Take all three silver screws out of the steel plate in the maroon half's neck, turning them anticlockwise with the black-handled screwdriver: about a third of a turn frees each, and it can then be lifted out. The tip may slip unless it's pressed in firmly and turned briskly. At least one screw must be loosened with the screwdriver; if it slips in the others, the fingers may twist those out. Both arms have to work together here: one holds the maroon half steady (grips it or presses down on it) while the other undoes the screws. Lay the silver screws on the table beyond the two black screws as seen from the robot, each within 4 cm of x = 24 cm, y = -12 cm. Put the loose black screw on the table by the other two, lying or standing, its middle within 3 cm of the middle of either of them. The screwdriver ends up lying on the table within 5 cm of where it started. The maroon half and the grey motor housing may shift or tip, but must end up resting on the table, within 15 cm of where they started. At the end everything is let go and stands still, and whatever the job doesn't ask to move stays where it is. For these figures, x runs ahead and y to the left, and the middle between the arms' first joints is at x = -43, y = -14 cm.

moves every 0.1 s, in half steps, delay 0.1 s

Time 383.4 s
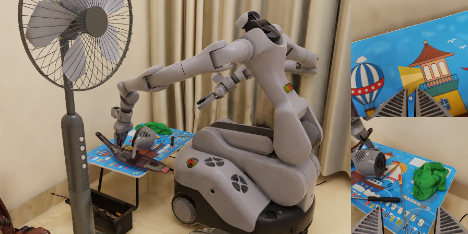C520 R527671769421561500499499600080e670612735 L417713720476593526571499570011e472586639

L498508499
L498506499
L498504499
L497502496
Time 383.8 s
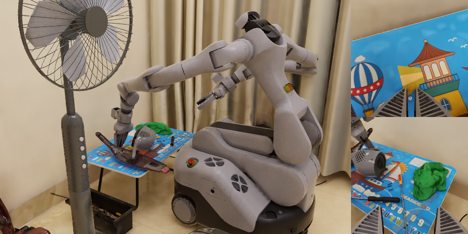C520 R527671769421561500499499600080e670612735 L417714720476594526571499570011e472587640

L497502496
L499502497
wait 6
L498504499
L498508499
L500510500
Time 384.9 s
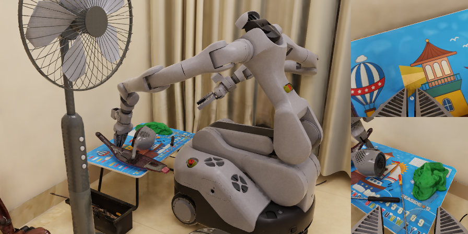C520 R527671769421561500499499600080e670612735 L417715719475593525571500570011e472587640

L503508504
L503506504
L503504504
L501504503
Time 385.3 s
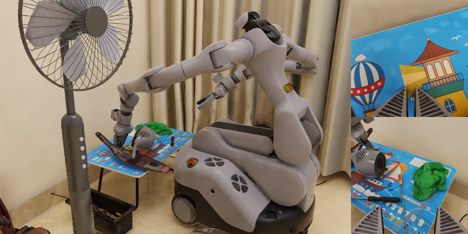C520 R527671769421561500499499600080e670612735 L417716719475593525571500570011e472587641

L501502503
L503502504
L503500504
hold
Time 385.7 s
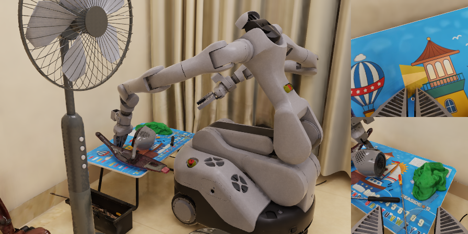C520 R527671769421561500499499600080e670612735 L417716719475593525571500570011e473587641

hold
hold
hold
hold
hold
hold
hold
hold
hold
hold
L502502501
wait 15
L503502504500500500495
L503502504500500500495
hold
hold
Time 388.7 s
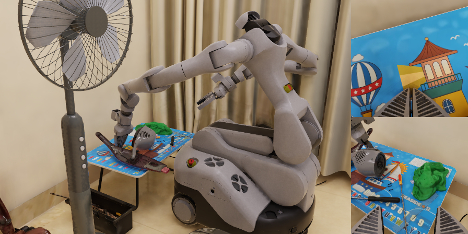C520 R527671769421561500499499600080e670612735 L417716720475593526571500570002e473588641

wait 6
L498500499
L498498499
L496498505
L495498511500502500500
L493498519502504501500
L500500500500500500500
